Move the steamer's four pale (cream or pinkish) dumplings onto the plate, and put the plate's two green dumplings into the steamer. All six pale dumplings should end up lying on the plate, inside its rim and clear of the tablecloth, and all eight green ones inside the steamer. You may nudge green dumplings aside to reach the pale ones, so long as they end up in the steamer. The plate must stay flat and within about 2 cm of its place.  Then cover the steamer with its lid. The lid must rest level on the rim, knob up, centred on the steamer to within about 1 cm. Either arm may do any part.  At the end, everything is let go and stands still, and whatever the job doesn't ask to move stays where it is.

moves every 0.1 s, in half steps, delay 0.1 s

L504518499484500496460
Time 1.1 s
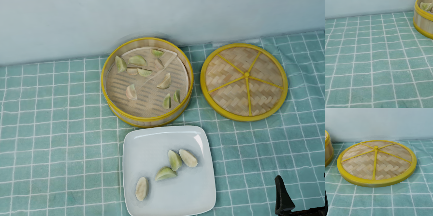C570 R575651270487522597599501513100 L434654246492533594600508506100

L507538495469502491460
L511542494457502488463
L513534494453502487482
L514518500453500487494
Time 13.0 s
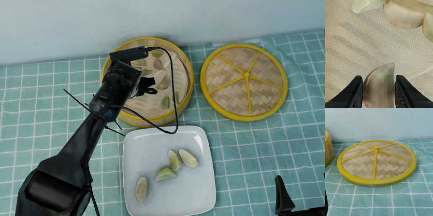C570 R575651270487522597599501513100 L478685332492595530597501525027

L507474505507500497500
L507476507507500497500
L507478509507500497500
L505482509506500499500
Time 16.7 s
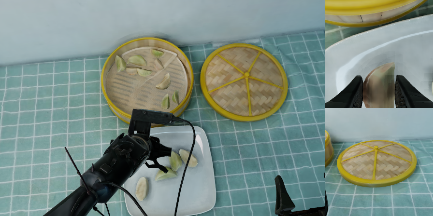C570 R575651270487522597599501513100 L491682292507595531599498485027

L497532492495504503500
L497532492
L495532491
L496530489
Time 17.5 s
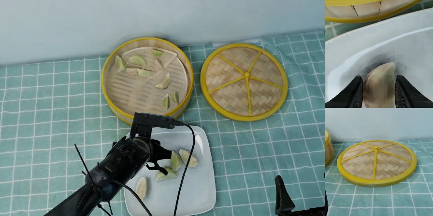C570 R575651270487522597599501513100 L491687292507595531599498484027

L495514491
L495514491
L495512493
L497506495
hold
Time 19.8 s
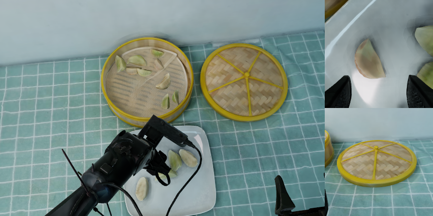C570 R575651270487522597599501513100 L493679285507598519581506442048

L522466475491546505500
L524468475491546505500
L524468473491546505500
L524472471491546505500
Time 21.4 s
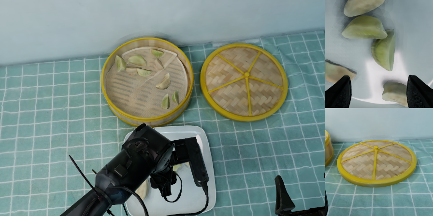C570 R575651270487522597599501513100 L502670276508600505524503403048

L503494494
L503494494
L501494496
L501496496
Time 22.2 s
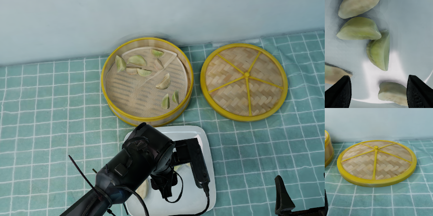C570 R575651270487522597599501513100 L502669274509600503523500403048

L504530503500496498505
L506560503501494494505
L508576503503492494500
L505562505503492494500
L505550507503494494500
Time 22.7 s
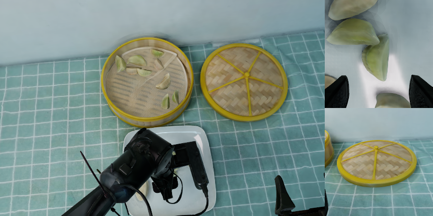C570 R575651270487522597599501513100 L503677274510600502525499403052

L507544507503498496500
L505542507
L501538504
L502532502502498498500
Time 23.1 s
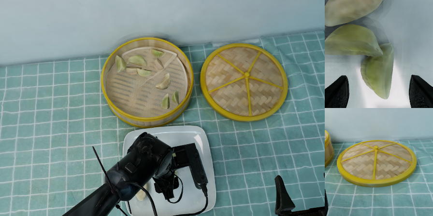C570 R575651270487522597599501513100 L504684274511599502527499404052

L502526502
L502524502
L502524502
L502524502
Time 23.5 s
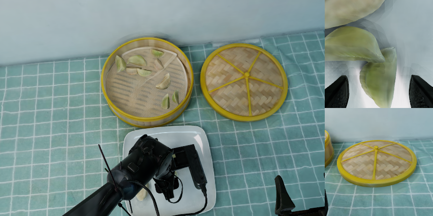C570 R575651270487522597599501513100 L504688275511599502527499404052

L502522502
L500516502
L500510502
L498506500
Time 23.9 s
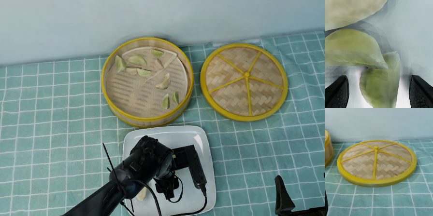C570 R575651270487522597599501513100 L504690275511599502528499404052

L498506500
L500506500
L500504502
hold
hold
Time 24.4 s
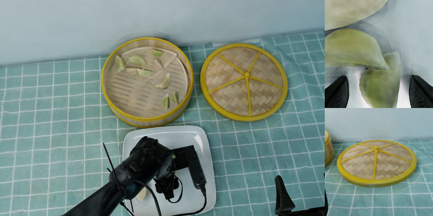C570 R575651270487522597599501513100 L504690275512599503528499404052

hold
L500502500502500498495
L500502500502500498495
L498502498500500500493
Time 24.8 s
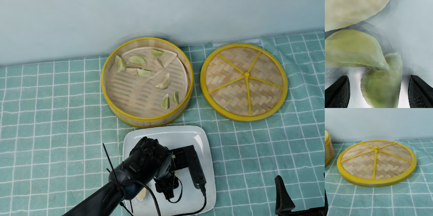C570 R575651270487522597599501513100 L504691275512599504528500404049

L499502496498500502493
L499500496498500502493
L499500496498500502493
L498500498498500500493
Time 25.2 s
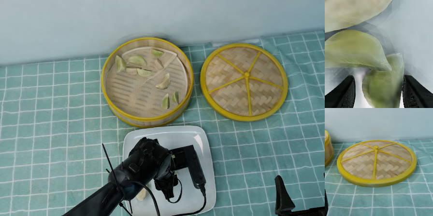C570 R575651270487522597599501513100 L504691276513599504528501404039

L500500498500500500493
L500500498500500500493
L500500500500500500493
L498500500500500500493
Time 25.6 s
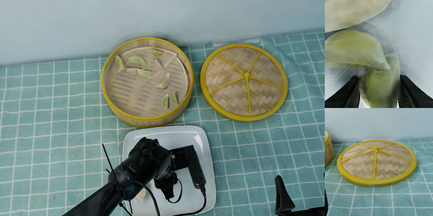C570 R575651270487522597599501513100 L504691276513599504528501404032

L500500500500500500495
L500500500500500500507
L488470498500496500500
L476440498500492500500
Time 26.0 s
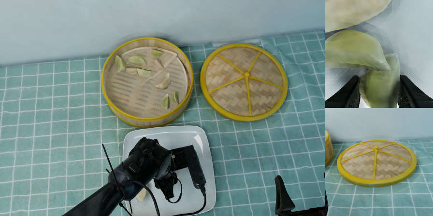C570 R575651270487522597599501513100 L504690275513599504528500404032

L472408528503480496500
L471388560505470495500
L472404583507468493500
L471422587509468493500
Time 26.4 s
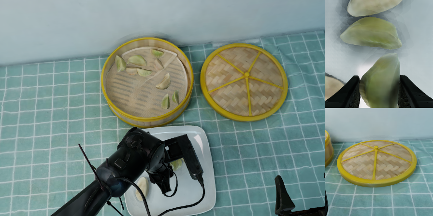C570 R575651270487522597599501513100 L501679279514599505537499407031

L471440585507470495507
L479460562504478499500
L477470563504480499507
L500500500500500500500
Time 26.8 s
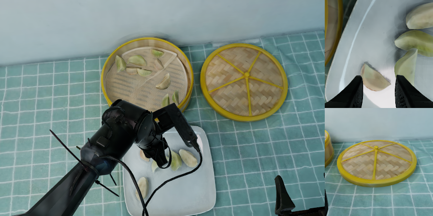C570 R575651270487522597599501513100 L497670291516598510551501414027

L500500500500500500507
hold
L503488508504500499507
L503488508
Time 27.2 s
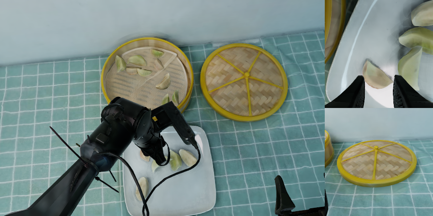C570 R575651270487522597599501513100 L496671291514599508552500415023

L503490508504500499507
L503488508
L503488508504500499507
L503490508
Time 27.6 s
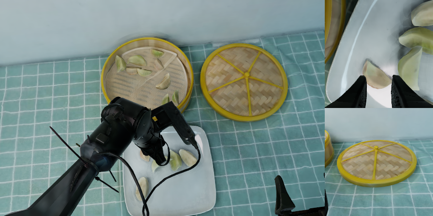C570 R575651270487522597599501513100 L496671291514599508552500415020

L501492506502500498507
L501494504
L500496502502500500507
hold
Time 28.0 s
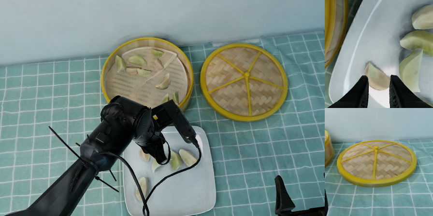C570 R575651270487522597599501513100 L497670292515598509552500415017

L498498502500500500507
hold
L500498500500500500507
hold
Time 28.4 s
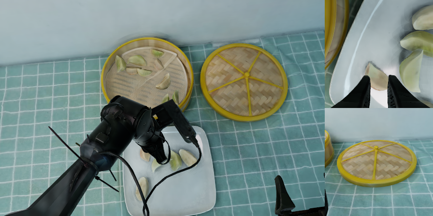C570 R575651270487522597599501513100 L497670292515598510552500415014

L500500500500500500506
hold
L500500500500500500506
hold
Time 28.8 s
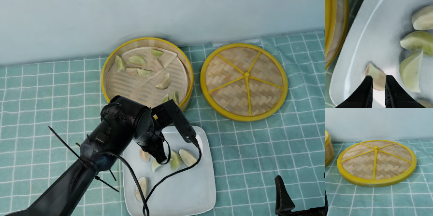C570 R575651270487522597599501513100 L497670292515598510552500415009

L500500500500500500506
hold
L500500500500500500506
hold
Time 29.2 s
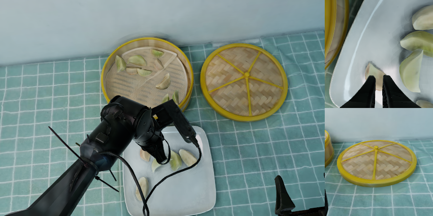C570 R575651270487522597599501513100 L497670292515598510552500415005

L500500500500500500506
hold
L500500500500500500506
hold
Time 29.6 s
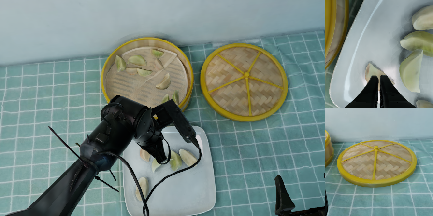C570 R575651270487522597599501513100 L497670292515598510552500415000

hold
hold
L507498483499502506540
L513496468498504512540
L516496460496504514532
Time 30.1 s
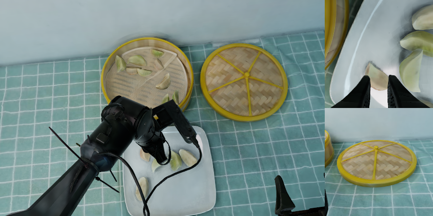C570 R575651270487522597599501513100 L497670292514599510551502414024

L514498462496504514512
L509500467497502510500
L506498475499502508500
L505500479499500508500
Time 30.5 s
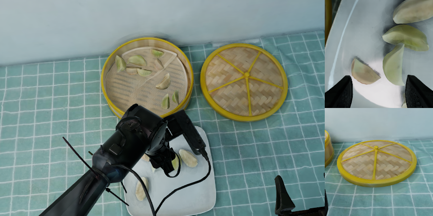C570 R575651270487522597599501513100 L500669286508599509548504413046

L503504476497500510500
L503504476497500510500
L503504476497502508500
L503502482497502506500
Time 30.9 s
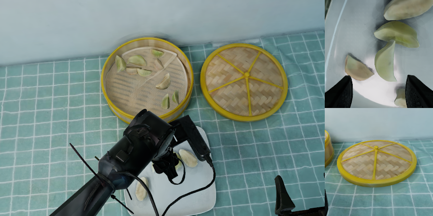C570 R575651270487522597599501513100 L501668283504600509547506412046

L500502488
L499504492
L499504494
L499504496
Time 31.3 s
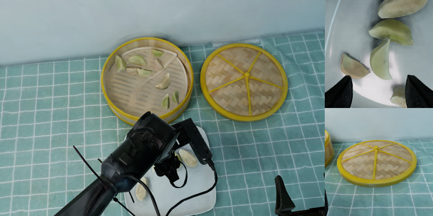C570 R575651270487522597599501513100 L501668282503600508546506412046

L499504496
L499504496
L499502496
L498502498
hold
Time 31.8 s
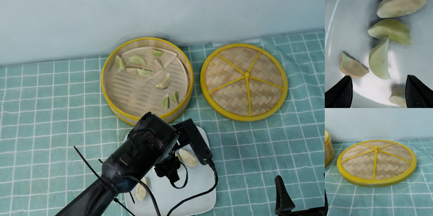C570 R575651270487522597599501513100 L501668282503600508547505412046

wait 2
L498532500496502497500
L498562502494506497500
L499580504495508495500
L505566509497506493500
L504556511499502494500
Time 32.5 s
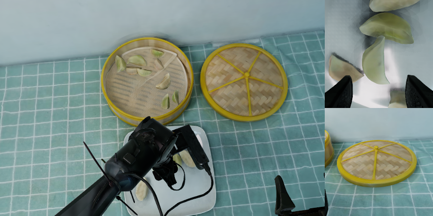C570 R575651270487522597599501513100 L500677280502600504544502410046

L504546511
L504546511
L503542510501500496500
L503536508
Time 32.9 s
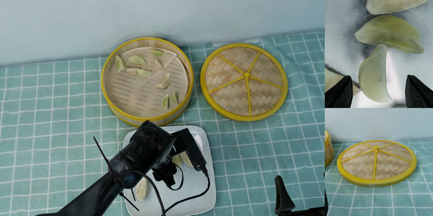C570 R575651270487522597599501513100 L500684281503600503543501410046

L503530508
L503526508
L503524508
L501524508501500496500
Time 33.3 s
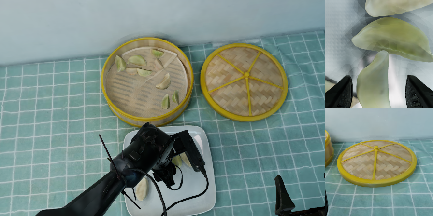C570 R575651270487522597599501513100 L500688281503600503543501410046

L501524508
L501520508
L503514507
L503510507
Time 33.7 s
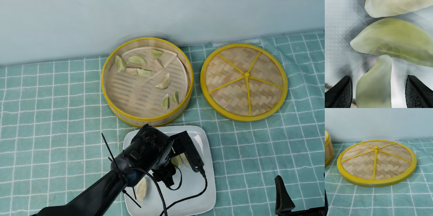C570 R575651270487522597599501513100 L500690281504600503543501410046

L503508507
L503508507
L501508506
L501506504
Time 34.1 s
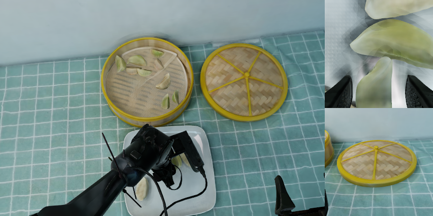C570 R575651270487522597599501513100 L500691281504600503543501410046

L500504502
L500502502
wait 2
L500502502500500500495
L500502502500500500495
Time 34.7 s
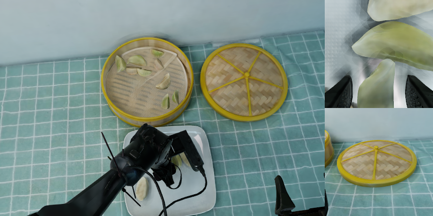C570 R575651270487522597599501513100 L500691282505600503543500410045

L500502500500500500495
L498502500498500500495
L498502500498502500495
L498502498498502502495
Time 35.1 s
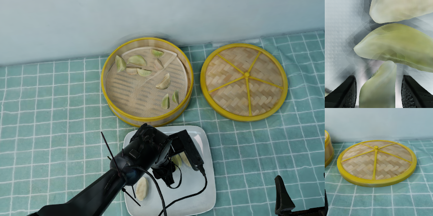C570 R575651270487522597599501513100 L501691282506600503543501410038

L498502498498500502495
L501502496498500502495
L501502496498500502495
L501502496498500502495
